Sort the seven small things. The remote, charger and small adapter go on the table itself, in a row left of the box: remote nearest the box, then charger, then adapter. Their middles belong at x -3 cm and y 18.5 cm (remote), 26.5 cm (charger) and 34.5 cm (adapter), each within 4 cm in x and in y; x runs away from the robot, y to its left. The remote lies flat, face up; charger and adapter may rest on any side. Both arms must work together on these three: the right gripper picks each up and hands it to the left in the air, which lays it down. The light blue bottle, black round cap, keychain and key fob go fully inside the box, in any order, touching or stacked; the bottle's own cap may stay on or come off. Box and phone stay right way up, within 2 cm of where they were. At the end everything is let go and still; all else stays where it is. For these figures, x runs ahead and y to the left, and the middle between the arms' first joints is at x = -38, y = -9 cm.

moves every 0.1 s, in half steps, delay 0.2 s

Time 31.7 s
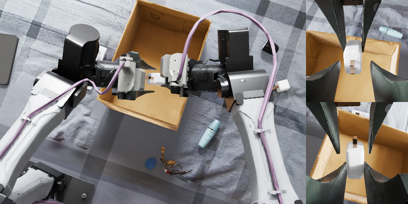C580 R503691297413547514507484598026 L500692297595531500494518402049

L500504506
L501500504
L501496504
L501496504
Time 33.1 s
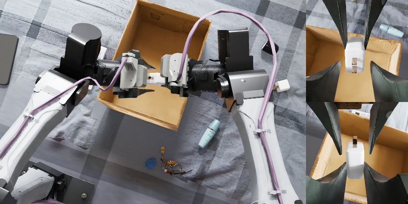C580 R503691297413547514507484598026 L500694298594533501496515401049

hold
L500500500500500500460
L500500500502500499460
L500500500500500500470
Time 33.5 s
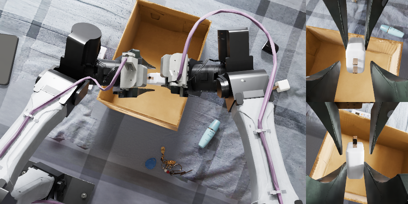C580 R503691297413547514507484598026 L500694298594533501496515401040

L500500500502500499475
L500500500502500499475
L500500500502500499475
hold
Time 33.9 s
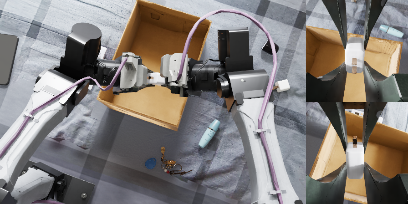C580 R503691297413547514507483598026 L500694298594533501495515401026

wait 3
R499500498500500500530
R499500498500500500530
R499500498498502501525
L499504496
L499502496
L499502496
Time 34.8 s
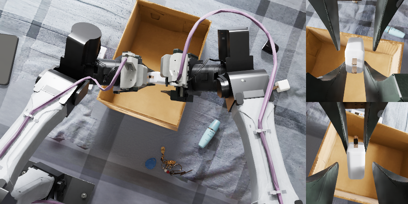C580 R503691297413547514507483598054 L500693298595533501496516401026

L499502496
R523484500504500499500 L499502496
R545470505508502498500 L499502496
R562466508508500500500 L473480513501492502490
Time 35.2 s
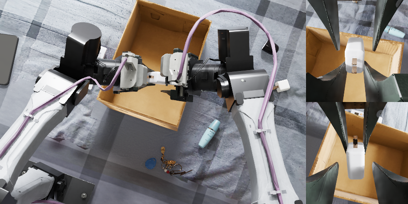C580 R504691297413547514507484598054 L500693298595533501496516401026

R566468514511498501500 L447458528505482503490
R563472510509502502500 L410454551501466510490
R560478509506510500500 L386452571498452517490
R581488508491534498500 L372478581484438527490
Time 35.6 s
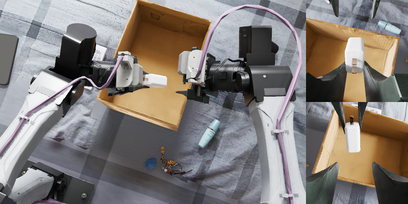C580 R513687296414548516510487599054 L495694298593537504500510401026

R603498506477556498500 L367502584473432532490
R614502499462576498500 L363516584470426535490
R612504495452586500500 L361524584466420538490
R606506493447592504500 L359536578465418538490
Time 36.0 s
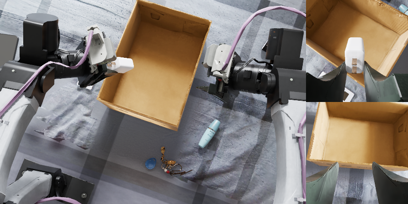C580 R528687299418549530529490595054 L474692306582552525530499405026

R604512493445596504500 L358544574463416541490
R606508501445600504500 L362564573465416538490
R608502509449602503500 L365580570466414538490
R610512510449604501500 L389602550466422536490
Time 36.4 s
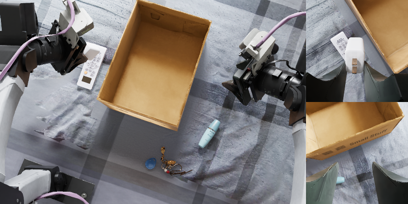C580 R544688300437558551568510573054 L454700316555573540565492424026

R613520514448606499500 L408618528465430532490
R614530509446606500500 L438608514472444526490
R616542509446608500500 L457602501475452521490
R618540508450608497500 L471580499483466515490
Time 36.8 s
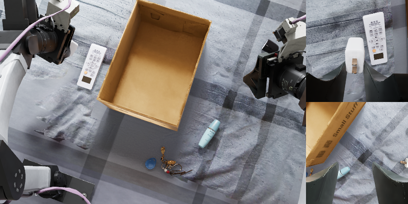C580 R559689300463573558593525527054 L440716323527587541587496451026

R618534508452608492500 L479566499490478509490
R618540508454606491500 L489552499493486504490
R618548508456604489500 L493546498492490502490
R611568506456604489500 L495540497494492502490
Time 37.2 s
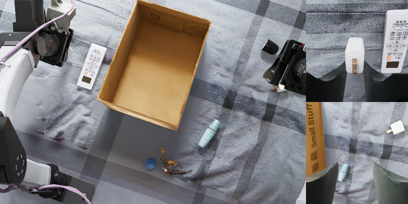C580 R574696300490589545592525471054 L435727324515591538593499464026

R606582503457602486500 L495536497494494502490
R576592505464590489500 L497528497494494502490
R550596510468580490500 L496522499494494502490
R534582510481554491500 L496518499496494501490
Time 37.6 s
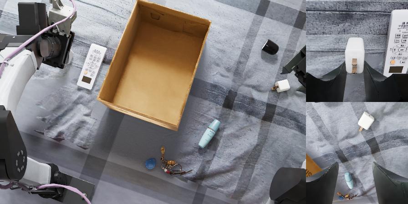C580 R588707301508598521567510426054 L435731323514592537594499466026

R530568513491532490500 L496516499496494501490
R524540504497516490500 L498516499496494501490
R517526493494508491500 L498516499496494501490
R512518489492504494500 L498514499496496501490
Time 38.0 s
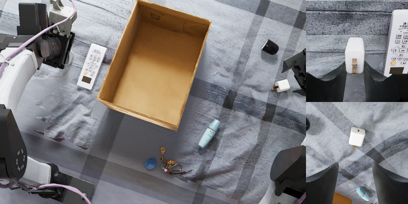C580 R592719304513599509546502411054 L435732324514592537594499466026

R512510491494502493500 L498510499
R512510491494502493500 L498508499
R512510491494502493500 L498508499
R511508493494502493500 L499508498
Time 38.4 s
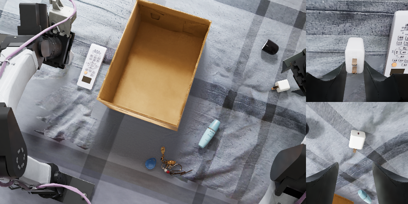C580 R592721304514599508544502410054 L435732324514592537595499467026

R507506496 L499508498
R503506497 L499508498
R502506499 L499508498
R500506500 L499508498
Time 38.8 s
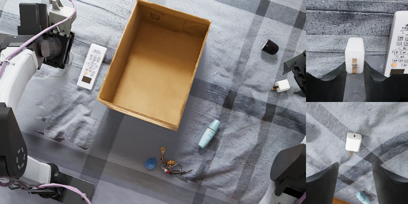C580 R593721303517598507543499410054 L435732324514592537595499468026

R498506501 L499508498
L499508498
L499508498
L499508498
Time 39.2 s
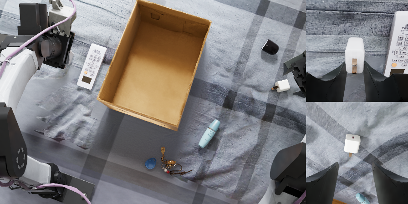C580 R594722303517598505543497410054 L435732324514592537595499468026

L499508498
L499508498
R501496502 L499508498
R501496502 L499508498
R501496502 L499508498
R501496502 L499508498
R501496502 L499508498
R501496502 L499508498
R499496502 L499508498
L499508498
L499508498
L499508498
R502514506502514501500 L499508498496500501516
R505530511502528501500 L499508498496500501516
R504548509501534502500 L499506498498500501514
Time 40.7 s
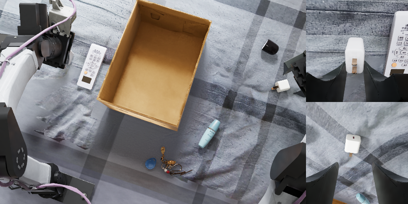C580 R594722303517598506542498409054 L435732324514592537595499468026

R505562505497536503500 L501494502
R505566495494524502500 L501454512510502499500
R506566490492514502500 L502422522516502500500
R507558486492508500500 L502388522516500500500
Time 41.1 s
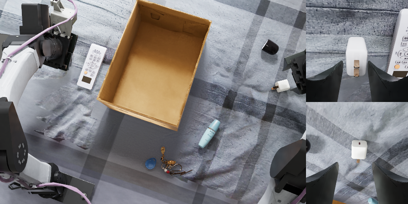C580 R594726306518598507529501404054 L434735323512593534595499468040

R506552484492506500500 L500362531520500499500
R506546482492504500500 L497374505514508498500
R508542481492504500500 L496400476504516499500
R508534481492502500500 L494422469502518499500
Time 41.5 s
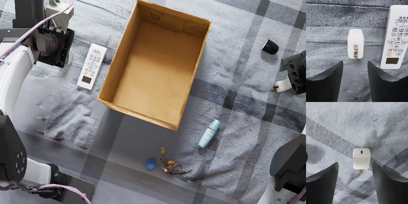C580 R594732307518598506526502403054 L434723322512593534595499468040

R506530482492502500500 L495426481510520499500
R506526482492502500500 L498438499516514498500
R504526482492502500500 L496450509516510498500
R504526482492502500500 L495462514514506496500
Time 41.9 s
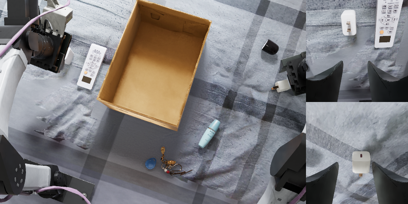C580 R594734307517598506525501403054 L434715315514595528593498462040

R504526482492502500500 L497468511512504497500
R505520486494502500500 L497468511512504497500
R504512493 L497468511512504497500
R503504497 L497470511510504497500
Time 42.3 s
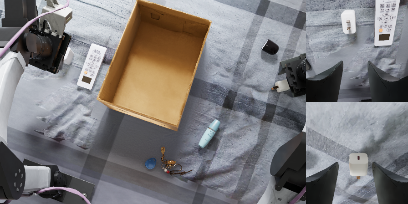C580 R594736305517598503525499403054 L434713315514595529592498460040

L500480508508502498500
L501492504
hold
hold
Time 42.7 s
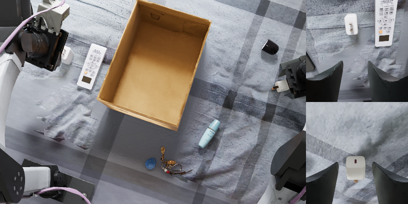C580 R595737305518598502524498403054 L434710316516593533591499459040

hold
R500498500500500500460
R500498500500500500460
R500498500500500500462
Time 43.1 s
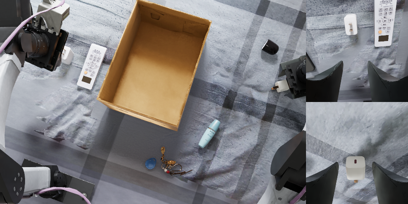C580 R595737305518598502524498403046 L434710316516593534591499459040

R498498501500500500472
R500498500500500500472
R500498500500500500472
hold
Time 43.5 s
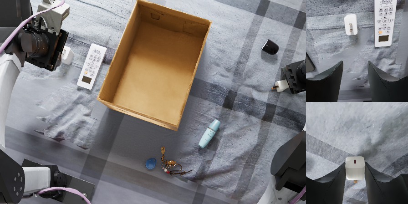C580 R595737305518598502524498403028 L434709316516593534591499459040

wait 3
R502472506504500499490 L524492496498500494508
R505444511508500498490 L548484494497498488508
R465406524513498503490 L584464490496496476500
R425378538521498509490 L615446488497494464500
R381372542527502524490 L637430495499492451500
R341366550532504537490 L645424495499490442500
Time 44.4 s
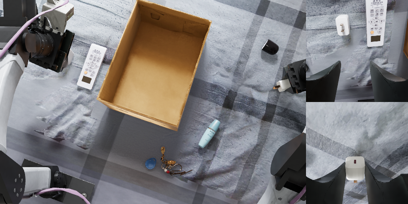C580 R594732304517599500524496403028 L440708315521592532591493460048

R323370542533508547490 L651432485494490437500
R319382535531512556490 L654438478489490435500
R318384533531514562490 L651442471483490436500
R314390530529514565490 L649450463477490436500
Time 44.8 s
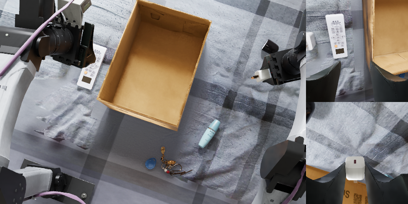C580 R572720308501600508521507403028 L461698315543583536588471462048

R309390529528512567490 L647456461476490440500
R308386524526512568490 L643462461473492445500
R324400521518512561490 L621462474476492457500
R342416519510514555490 L600464486479492468500
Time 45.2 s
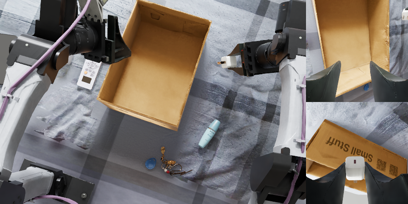C580 R546709314475595521510524404028 L484688315565565538576446463048

R375430512505512544490 L574490499483494482500
R400438504503510536490 L560512509485496490500
R437440498504506524490 L538520513487496497500
R461442494507502517490 L525518508490496501500
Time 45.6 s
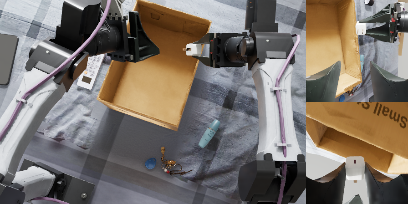C580 R524703319457586528498530405028 L498682314575554537566432467048

R475444492509500512490 L516508506494498502500
R479446491511498510490 L516504504
R479448491510496508490 L514504505
R481450491510494508490 L514506505
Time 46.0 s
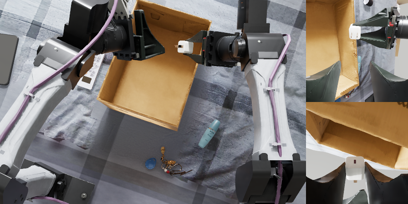C580 R521702320454584529492528404028 L501684315575555536565430470048

R481456492510494506490 L511508501
R486470493507496504490 L506508500
R493488498
R498500501
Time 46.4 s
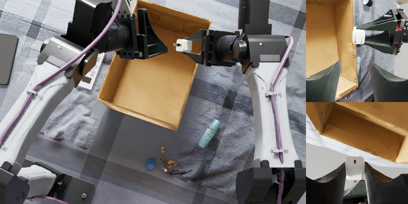C580 R519697319451582531492532406028 L502684315575556536566430471048

R502508499
R502510499
R502510499
R502508501
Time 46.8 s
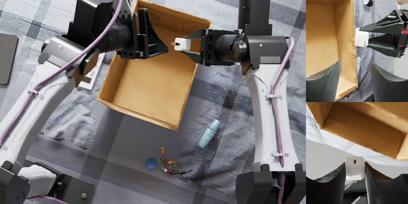C580 R518695319450580532493533406029 L502684315575556536566431471048

R501504502
R501504502
R502504501
hold
R502504501
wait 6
L518506506
L538512511
L548518516
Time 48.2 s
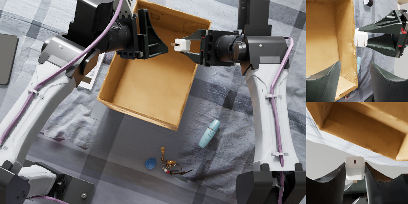C580 R518695319450581532493533406029 L503685315575556536566431471048

L544518519500496500500
L532514520502494499500
L526510520502494499500
L519508518
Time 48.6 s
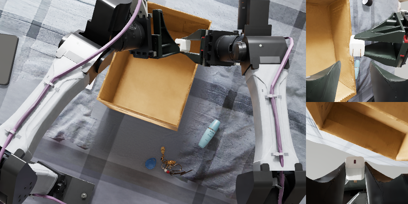C580 R518695319450581532493533406029 L510688317575557534566431470048

L515506517
L509502512
L504496509
L502494508
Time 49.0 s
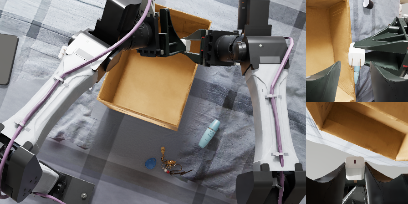C580 R518695319450581532493533406029 L513691318574557535567431471048

L502494508
L502494506
L502494506
L501496504
L501496504
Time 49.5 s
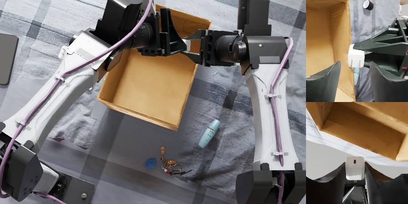C580 R518696319451581532493533406029 L514691319574557535567431471048

hold
hold
L500500500500500500460
L500502500500500500460
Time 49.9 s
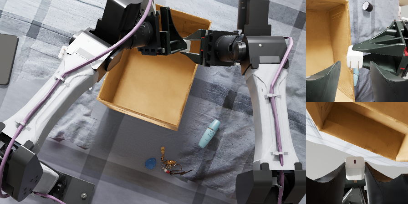C580 R518696319451581532493533406029 L514690319574556536566431471048

L500502500500500500471
L499500498500500500476
L499500498500500500476
L499500498500500500476
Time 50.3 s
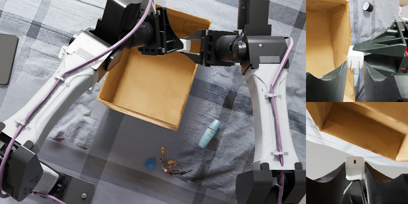C580 R518696319451581532493533406029 L514690320574557537567431472025

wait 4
R498498501500500500530
R498500501498500501530
R500500500498500501525
hold
R499504498
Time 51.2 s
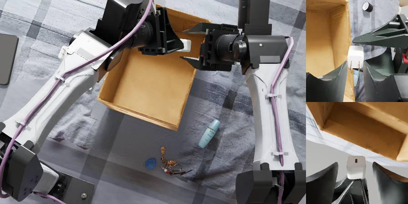C580 R518695319451581532493533406057 L514690320574556537567431471025

hold
hold
R515474496504500501500 L467494500501502504490
R531450494508500500500 L435486503502504506490
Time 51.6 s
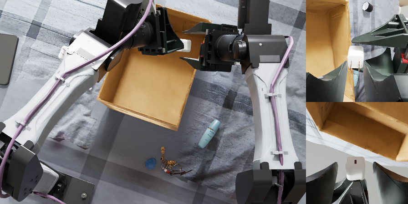C580 R518696319451581532493532406057 L514690320574556537567431471025

R537432484508498500500 L393494511502506516490
R542422481510500499500 L364494525506508521490
R526448464510492497500 L352504535507510527490
R505474447507484494500 L350510542511514532490
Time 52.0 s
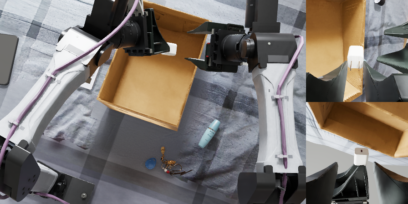C580 R522691317451582531493531405057 L502694319568565532573435478025

R483484420514458484500 L348518542510518537490
R472490402524434473500 L344530543507520542490
R472494400535416468500 L340540544506520546490
R468500401540406465500 L334542546506520548490
